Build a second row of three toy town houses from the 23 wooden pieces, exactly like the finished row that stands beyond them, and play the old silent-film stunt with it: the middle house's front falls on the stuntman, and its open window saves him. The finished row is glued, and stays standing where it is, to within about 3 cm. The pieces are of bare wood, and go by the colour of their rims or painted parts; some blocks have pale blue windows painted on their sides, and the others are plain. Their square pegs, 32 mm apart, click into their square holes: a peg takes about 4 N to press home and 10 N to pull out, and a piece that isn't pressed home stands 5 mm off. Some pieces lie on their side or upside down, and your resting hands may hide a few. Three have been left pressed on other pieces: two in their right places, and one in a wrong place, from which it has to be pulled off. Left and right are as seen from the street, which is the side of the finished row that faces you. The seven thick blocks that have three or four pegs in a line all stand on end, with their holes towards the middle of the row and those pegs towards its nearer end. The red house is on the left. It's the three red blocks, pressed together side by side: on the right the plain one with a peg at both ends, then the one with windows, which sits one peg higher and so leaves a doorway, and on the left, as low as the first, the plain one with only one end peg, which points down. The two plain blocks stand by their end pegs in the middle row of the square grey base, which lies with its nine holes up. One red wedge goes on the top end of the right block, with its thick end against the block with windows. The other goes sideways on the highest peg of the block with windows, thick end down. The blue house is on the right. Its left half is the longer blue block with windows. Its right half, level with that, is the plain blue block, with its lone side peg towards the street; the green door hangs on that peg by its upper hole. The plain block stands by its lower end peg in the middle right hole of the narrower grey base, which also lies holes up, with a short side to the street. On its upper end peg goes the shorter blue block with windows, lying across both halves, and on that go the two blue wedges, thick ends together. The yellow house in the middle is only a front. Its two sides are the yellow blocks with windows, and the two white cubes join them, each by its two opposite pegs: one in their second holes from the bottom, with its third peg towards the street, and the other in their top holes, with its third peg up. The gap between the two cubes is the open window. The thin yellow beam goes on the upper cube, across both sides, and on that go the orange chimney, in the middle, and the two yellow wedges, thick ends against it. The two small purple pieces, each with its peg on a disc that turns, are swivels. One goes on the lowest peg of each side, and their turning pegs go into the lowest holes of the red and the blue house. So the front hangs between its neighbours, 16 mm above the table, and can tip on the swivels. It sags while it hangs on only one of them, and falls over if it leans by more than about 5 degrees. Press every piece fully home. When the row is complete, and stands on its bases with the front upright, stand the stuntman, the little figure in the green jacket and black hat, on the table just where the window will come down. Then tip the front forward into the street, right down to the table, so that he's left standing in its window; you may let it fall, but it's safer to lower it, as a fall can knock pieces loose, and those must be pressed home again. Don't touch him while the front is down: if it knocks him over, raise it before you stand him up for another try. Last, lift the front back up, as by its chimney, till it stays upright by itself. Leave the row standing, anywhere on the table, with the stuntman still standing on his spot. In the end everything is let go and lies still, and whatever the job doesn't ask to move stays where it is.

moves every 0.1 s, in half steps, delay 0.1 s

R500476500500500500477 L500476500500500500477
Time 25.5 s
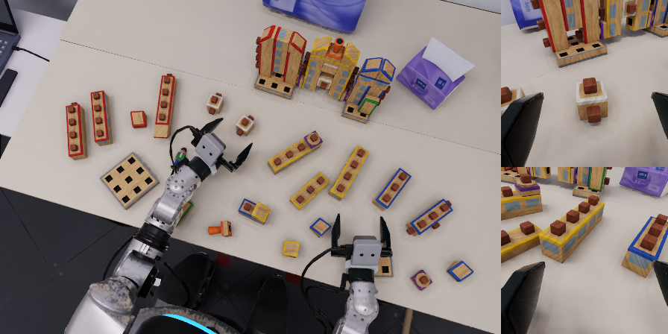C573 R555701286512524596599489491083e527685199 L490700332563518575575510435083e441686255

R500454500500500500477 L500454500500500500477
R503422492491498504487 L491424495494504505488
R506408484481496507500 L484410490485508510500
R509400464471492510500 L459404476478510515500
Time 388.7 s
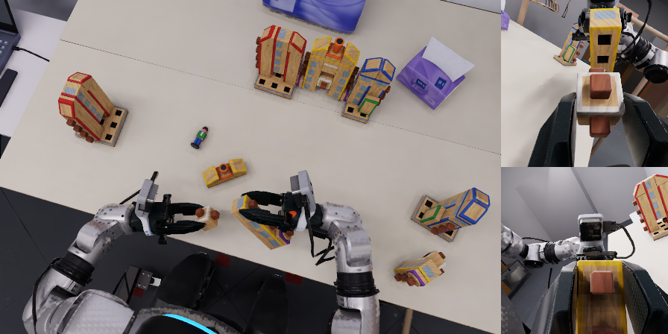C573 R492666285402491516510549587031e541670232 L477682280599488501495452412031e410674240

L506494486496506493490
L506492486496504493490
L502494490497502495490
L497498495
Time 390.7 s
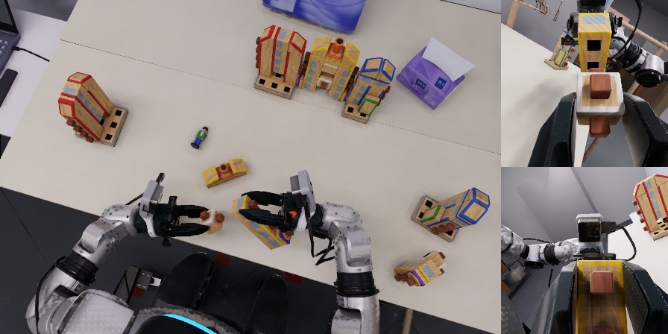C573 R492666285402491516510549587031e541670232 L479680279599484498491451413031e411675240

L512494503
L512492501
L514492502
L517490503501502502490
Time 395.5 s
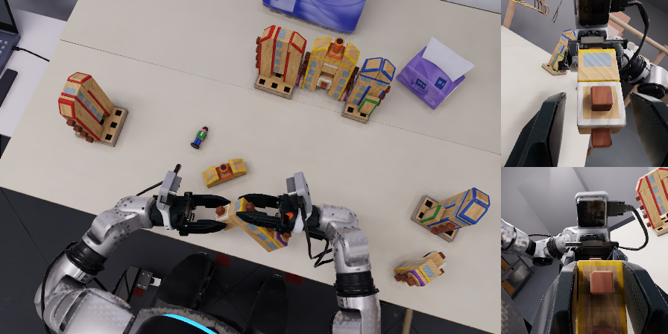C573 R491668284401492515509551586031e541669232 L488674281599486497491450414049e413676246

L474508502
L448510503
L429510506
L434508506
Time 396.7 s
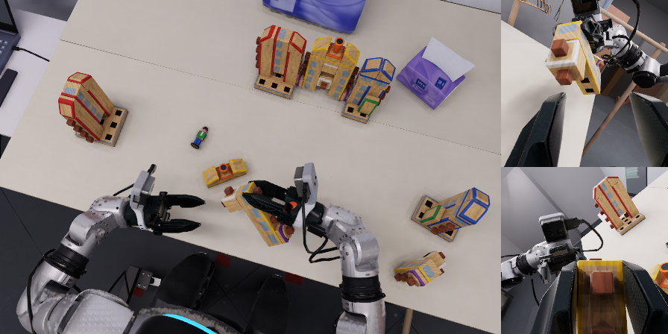C573 R495668294408504540534562571031e542669231 L475676281599487497491450414049e408672242

R516494546475532494490
R516494546477532494490
R518496547476532492490
R518496547475534494490
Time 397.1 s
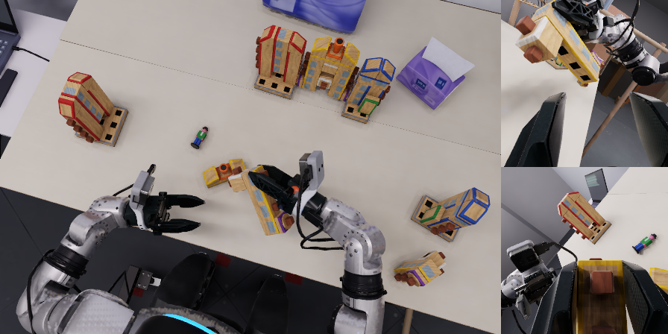C573 R498668303419516557551569552031e541668234 L475676281599487497491450414049e408672242

R520496546475534494490
R520498546475534494490
R520498546474532493490
R518500540477530494490
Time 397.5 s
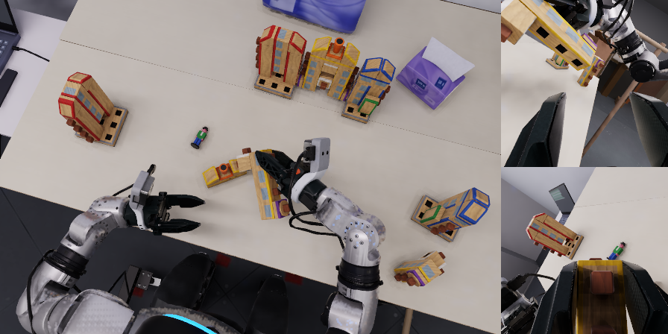C573 R502668312435529570563572529031e538666238 L475676281599487497491450414049e408672242

R511500528482520495490
R509500522485518496490
R507498523488518497490
R503496521489516496490e473496522
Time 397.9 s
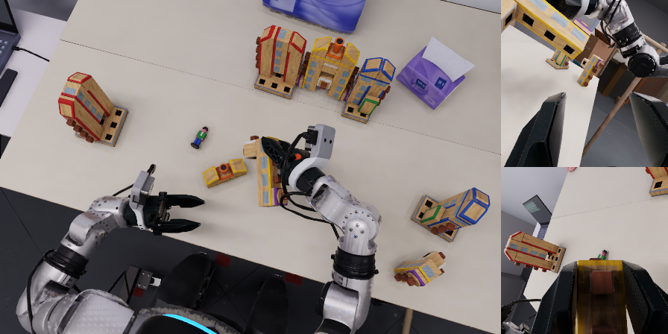C573 R505668317447540575569572511031e536664242 L475676281599487497491450414049e408672242

R504496518491514495490e472496520
R508498512494508496490
R512502512493510495490
R506502513490512494490
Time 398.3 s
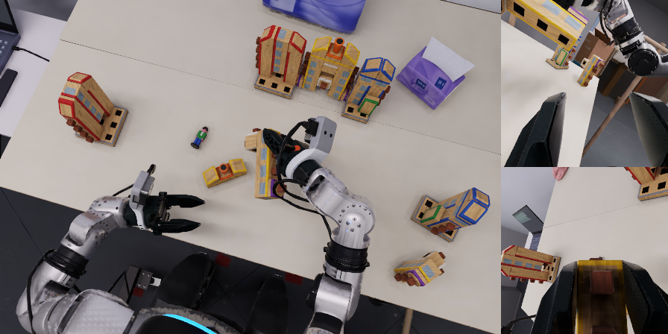C573 R507668320453544577570572502031e532663245 L475676281599487497491450414049e408672242

R503500514489514492490
R499498512491512495490
R496498506495506498490e483498511
R495498503e486500507
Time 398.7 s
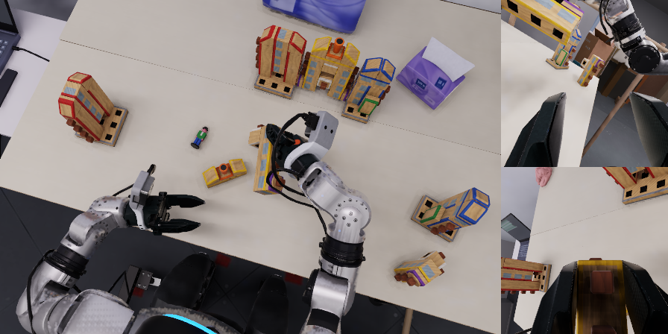C573 R508668322461550577571569491031e530662247 L475676281599487497491450414049e408672242

R496498502
hold
R495498498
R493498499
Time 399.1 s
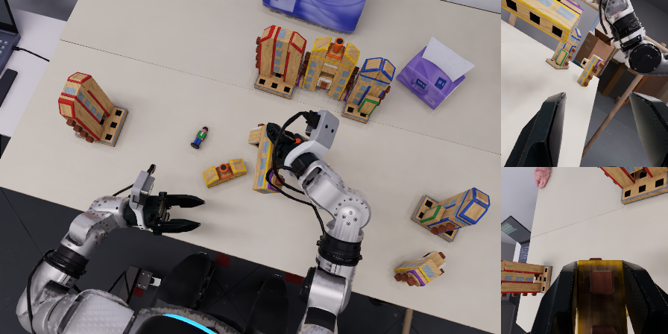C573 R508668322461551577571570490031e529662248 L475676281599487497491450414049e408672242

R493498499
R496498500
hold
hold
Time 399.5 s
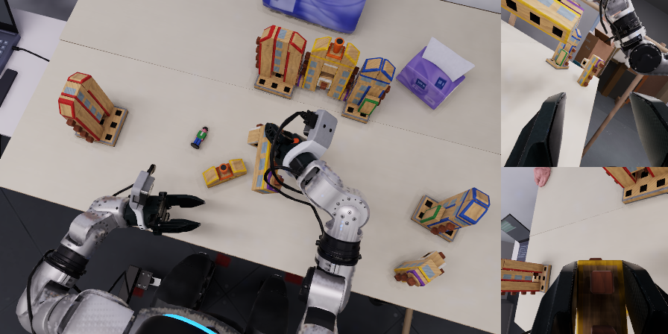C573 R508668322461551577572569491031e528662248 L475676281599487497491450414049e408672242

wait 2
R501504497495504498490
R503510496488510497490
R503518492477516498490
R504524489470520499490
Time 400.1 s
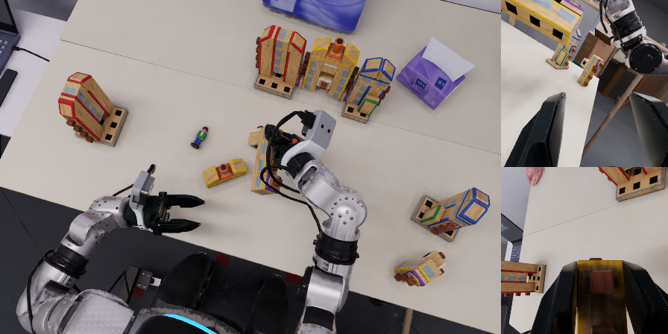C573 R508670322465556576573566485031e527662248 L475676281599487497491450414049e408672242

R506534484466522499490
R507540483466522499490e462504510
R507530488475516499490e468504507
R511528490479514497490
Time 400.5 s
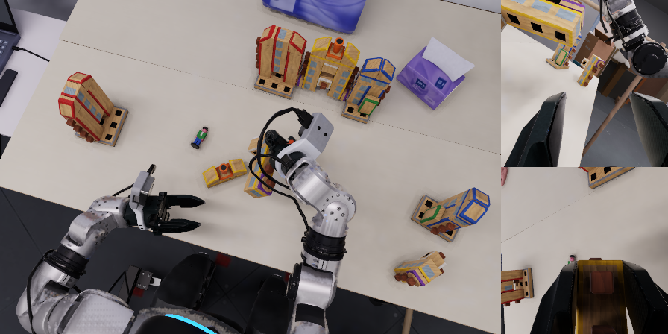C573 R508674320474569568571561465031e523663250 L475676281599487497491450414049e408672242

R517526489479514494490
R506526490480512496490
R505524491483512497490
R503518492488508497490
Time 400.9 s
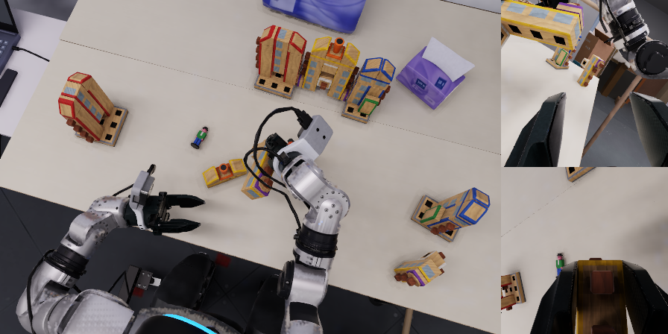C573 R509678318481576562569555453031e520662251 L475676281599487497491450414049e408672242

R503516492485510496490
R505520491480512496490
R503522492476514496490
R503518492483508497490
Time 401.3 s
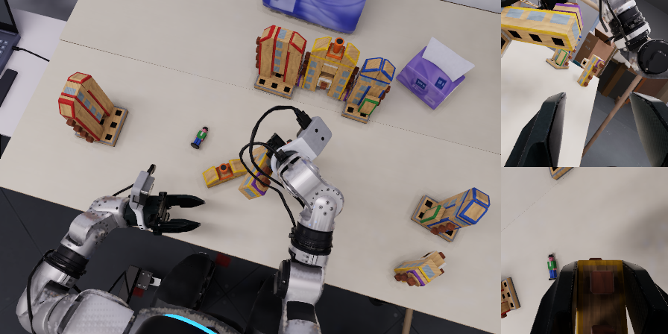C573 R510680317486582556567550445031e518662251 L475676281599487497491450414049e408672242

R502512495490504498490
R501506497e489500501
R501506497e489500501
R503506496
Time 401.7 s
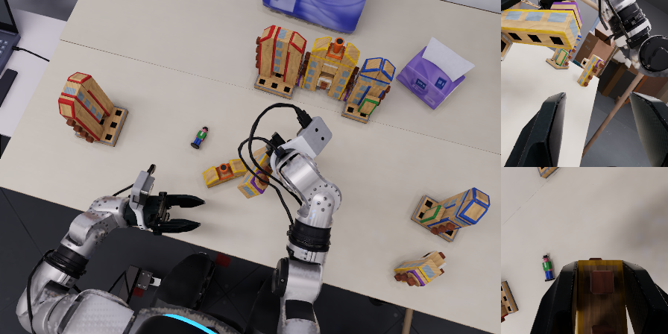C573 R510681317487584552565547440031e517661252 L475676281599487497491450414049e408672242

R503506496
R499504498
R499504498
hold
hold
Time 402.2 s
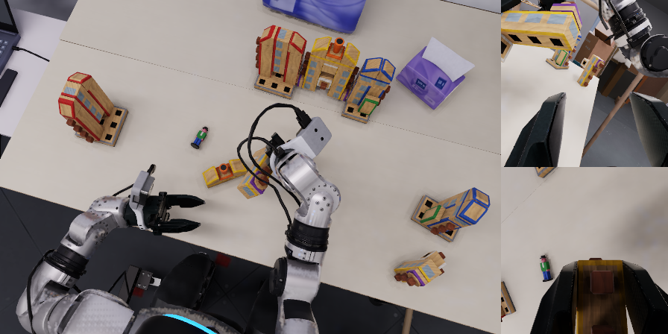C573 R510682316488585552566546440031e516661252 L475676281599487497491450414049e408672242

hold
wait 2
L495502504504496503500
L488504508508492507500
L497510521514484515500
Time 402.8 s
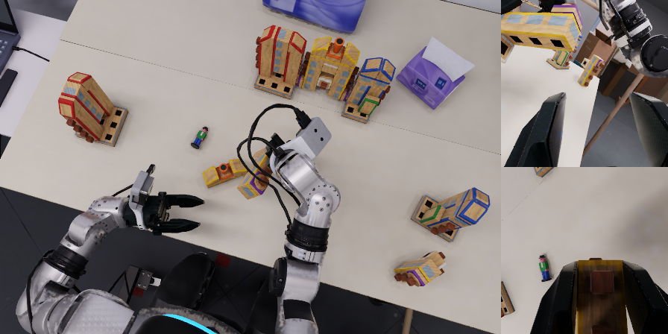C573 R510682316488585552566546440031e516661252 L475677282599487499492450414049e408672242

L508510530521480521500
L520512537526476525500
L526512543527474527500
L529512546527474527500
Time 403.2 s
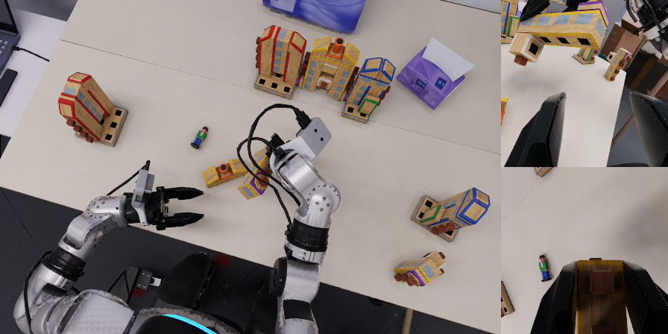C573 R510682316488585552566546440031e516661252 L476679287599500511510460409049e408672242

L528514544527474527500
L530516543527474527500
L530516543527474527500
L530516543525474528500
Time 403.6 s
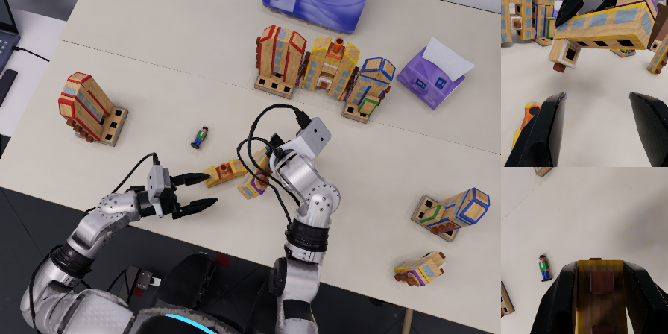C573 R510682316488585551566546440031e516661252 L480682296595513529531478407049e409673244

L526516539522476527500
L519512526516484519500
L515510522514486515500
L515506522514486515500
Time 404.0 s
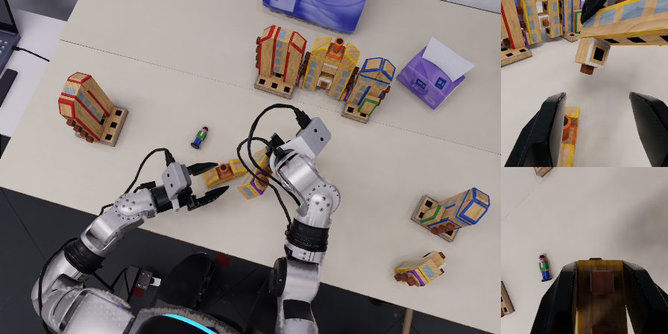C573 R510682316488585551566546440031e516661252 L484685302588522543545494411049e412675248

L516504519516488514500
L514504515512490512500
L510502511509494509500
L510500511511492508500
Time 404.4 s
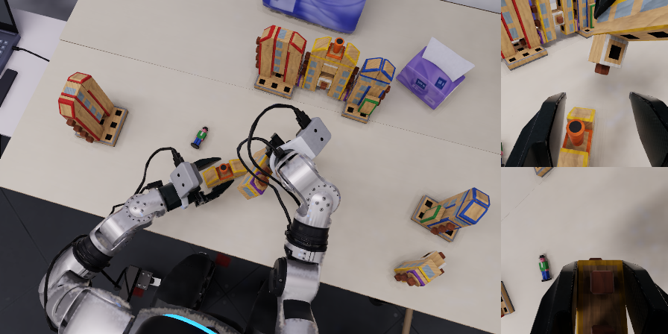C573 R510682316488585551566546440031e516661252 L486686306582525551551503414049e414676250

L510500511512490510500
L513498514514490511500
L512498512512490512500
L508498507509494509500
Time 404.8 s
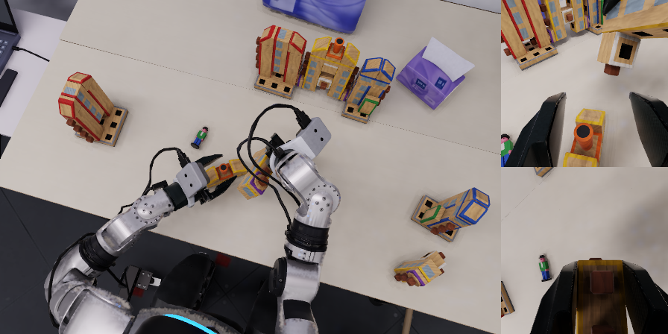C573 R510682316488585551566546440031e516661252 L487687308578527557556511418049e416677252

L505496502506498504500
L504494500
L504492500
L504492500
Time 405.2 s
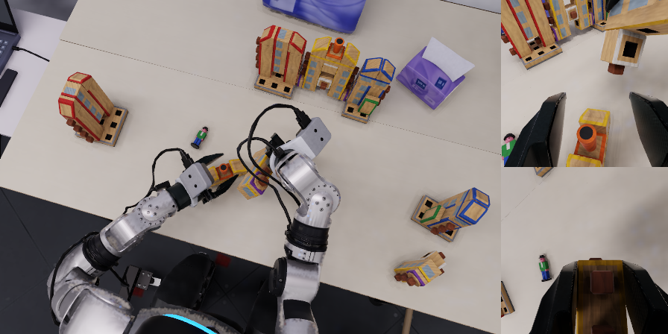C573 R510682316488585551566546440031e516661252 L487688309576528559557514419049e417677252

L504494500
L504494500
L504494500
L502496499
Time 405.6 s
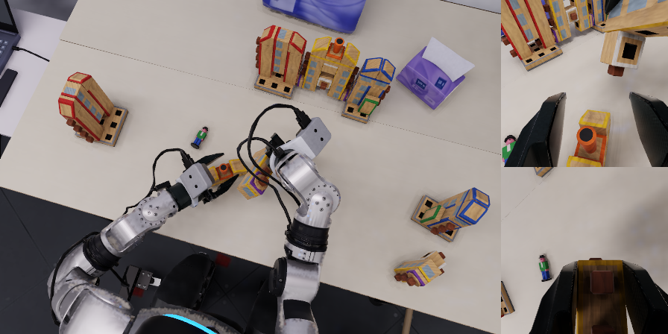C573 R510682316488585551566546440031e516661252 L487687309576528559557515419049e417677252

hold
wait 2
R503496505506504499490 L500496496506500499500
R504490509511508499490 L498494492514500497500
R508484516519512497490 L497488479523502498500
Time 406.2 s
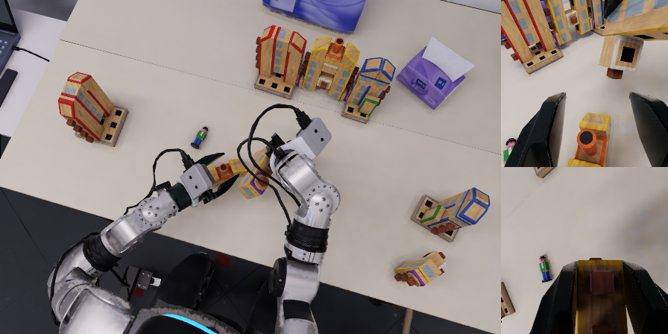C573 R511682316489584553565546440031e516661252 L488687308576526560557517420049e417677251

R508480521522514496490 L497482470531502496500
R511478522524516495490 L496474460538502495507
R511478523524516495490 L498468454541502493507
R508484516518510496490 L498464450543502492500
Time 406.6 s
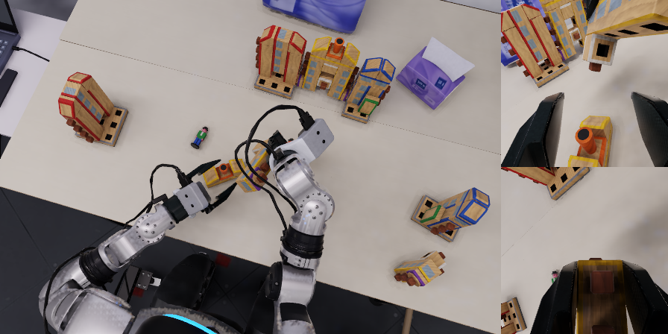C573 R512679319495577564561553441031e515664251 L486684303576513563558530424053e414677245

R504490507509504496490 L499466452540504491500
R499496503 L500476464527504496500
L499484471522502496500
L498490474519500497500
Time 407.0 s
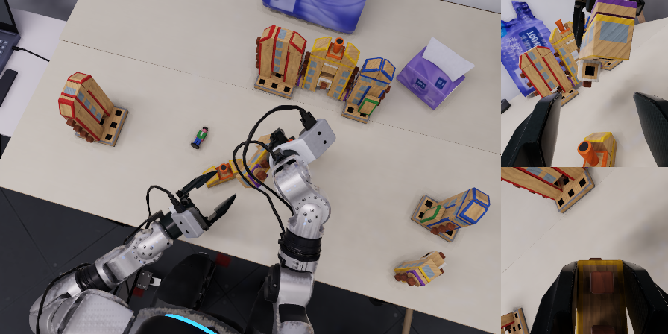C573 R513678321498574568560555442031e514665250 L486678297578496563558544431055e412676239

L498490474519502497500
L498494479515502499500
L499500485509502500500
L505502491506500499500
